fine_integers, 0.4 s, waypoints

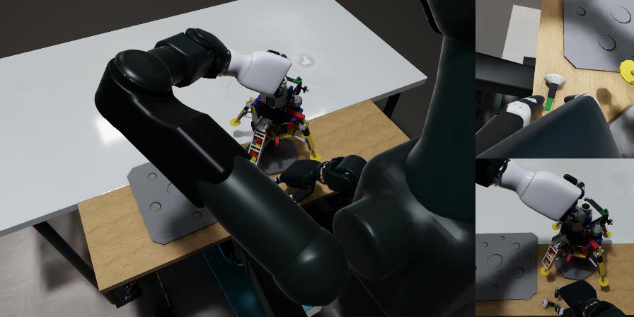R 317 36 38, 14 58 -80, 98 1 18, 25, tips -30 59 214, -22 100 207, -28 67 143, -46 80 131, -69 89 130. L 453 -10 302, 35 -57 -74, -80 -59 8, 15, tips 9 76 217, 2 112 213, 16 73 153, 34 84 140, 58 94 142. Camera -140 383 901, 56 -28 -78, -45 -89 0
31738,3557,3809,-18552,-19910,-7833,2514,-3008,5852,21409,-2217,10001,20721,-2790,6670,14304,-4576,8010,13097,-6916,8939,12969,45342,-952,30164,23583,-11457,8464,1469,861,7625,21705,232,11231,21293,1568,7327,15266,3416,8401,14027,5819,9432,14222

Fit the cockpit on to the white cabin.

31727,3568,3811,-18534,-19913,-7832,2472,-3016,5884,21403,-2228,9926,20698,-2790,6670,14303,-4575,8011,13095,-6914,8941,12966,45299,-1034,29074,23539,-11557,8498,0,852,7603,21710,233,11228,21293,1565,7328,15260,3416,8401,14027,5819,9432,14222
